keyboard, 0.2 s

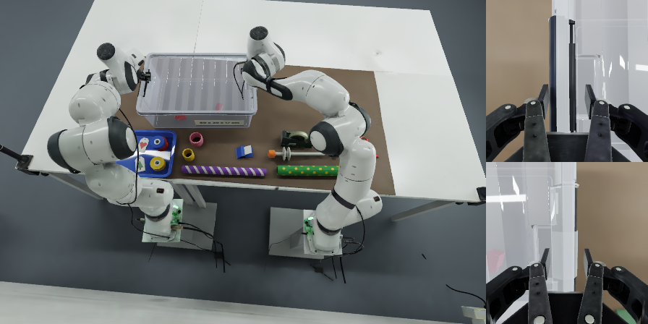R 70 989 875, 0 98 21, 100 0 1, 45. L -489 982 860, 0 91 41, 100 0 0, 45. Camera 1171, 1 92 39, 100 -1 0

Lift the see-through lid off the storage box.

R> x41 L> x39
